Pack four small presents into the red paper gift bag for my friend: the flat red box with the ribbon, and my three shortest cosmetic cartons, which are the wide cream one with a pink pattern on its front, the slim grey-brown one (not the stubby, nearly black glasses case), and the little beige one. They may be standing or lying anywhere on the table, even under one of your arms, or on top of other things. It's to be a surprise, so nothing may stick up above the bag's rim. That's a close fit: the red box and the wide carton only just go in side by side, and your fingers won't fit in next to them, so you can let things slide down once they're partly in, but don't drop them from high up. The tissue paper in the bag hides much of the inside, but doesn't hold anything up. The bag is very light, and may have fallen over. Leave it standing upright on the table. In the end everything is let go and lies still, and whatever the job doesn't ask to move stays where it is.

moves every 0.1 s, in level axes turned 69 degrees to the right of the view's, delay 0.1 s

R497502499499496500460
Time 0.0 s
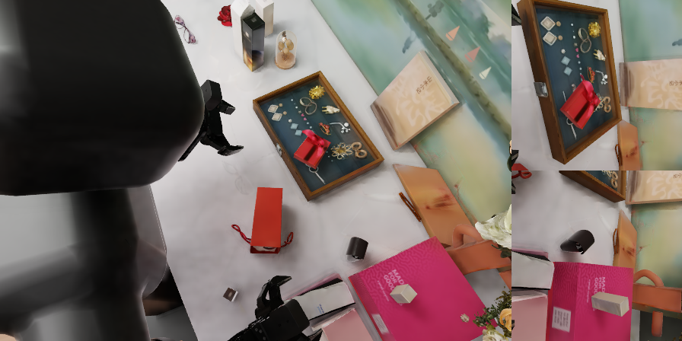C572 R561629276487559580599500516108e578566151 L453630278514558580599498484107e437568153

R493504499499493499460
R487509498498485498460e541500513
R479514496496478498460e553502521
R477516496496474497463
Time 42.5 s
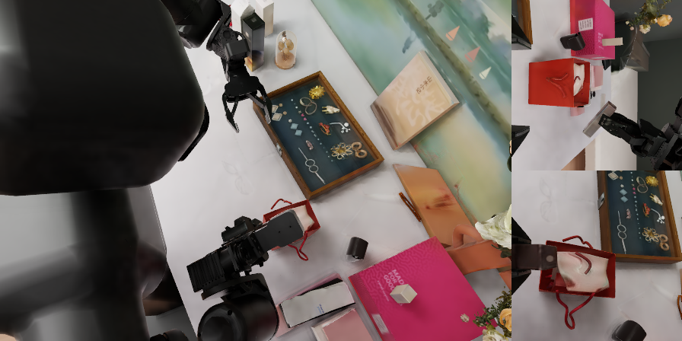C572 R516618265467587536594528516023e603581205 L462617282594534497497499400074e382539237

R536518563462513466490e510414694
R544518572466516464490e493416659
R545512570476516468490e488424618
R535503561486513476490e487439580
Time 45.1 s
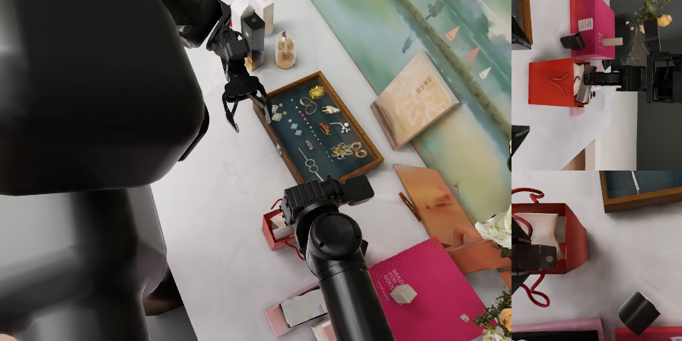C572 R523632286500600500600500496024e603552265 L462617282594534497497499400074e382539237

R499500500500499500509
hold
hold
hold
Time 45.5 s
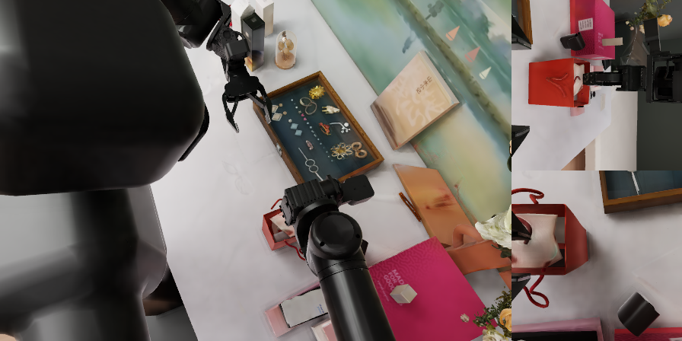C572 R523632286500600500600500497033e603552266 L462617282594534497497499400074e382539237

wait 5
R500492500
R500485500
R504468503503500501500
R508456505506499502500e517472501
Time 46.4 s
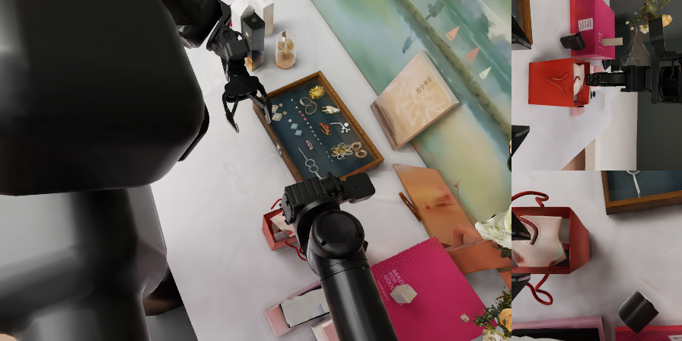C572 R523626285501600500600499498033e606549264 L462617282594534497497499400074e382539237

R525471515517496504500e534472485
R542491523527493505500
R552505518527493504500
R551507515527493504500
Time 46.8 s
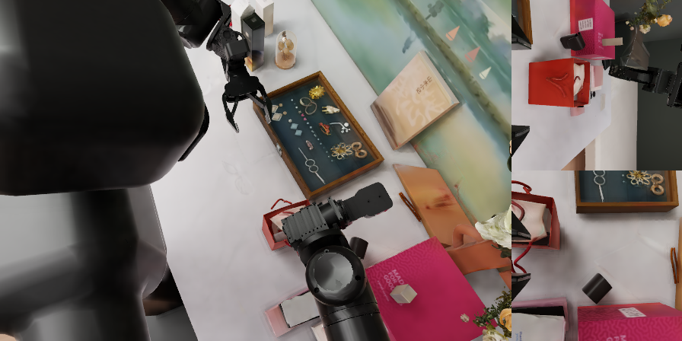C572 R537618295491593535599506508033e620541253 L462617282594534497497499400074e382539237

R551509514527493504500
R551510513526493504500
R552511513526493504500
R554513514526493504500
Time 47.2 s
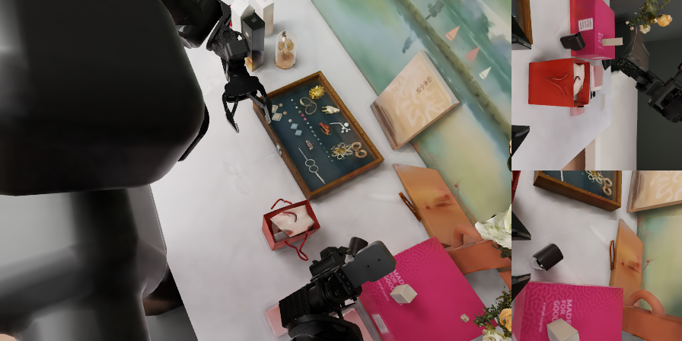C572 R556619305477568569597507524033e633538233 L462617282594534497497499400074e382539237

R553514512525494504500
R552514512524494504500
R544514510520495503500
R536513508516496502500e492526501
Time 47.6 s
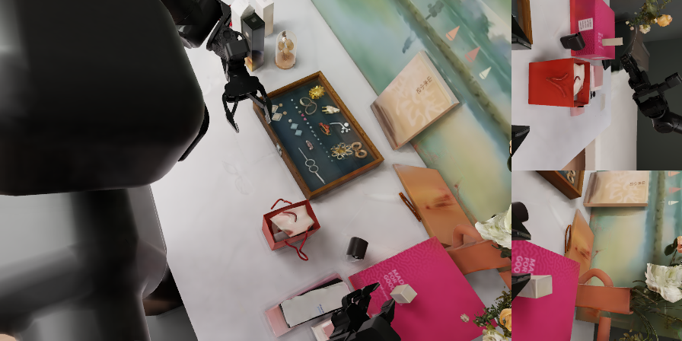C572 R576622312466537587594503535033e635540225 L462617282594534497497499400074e382539237

R521509504511497501500e493521500
R515507502507499500500
R504503501503499501500
hold
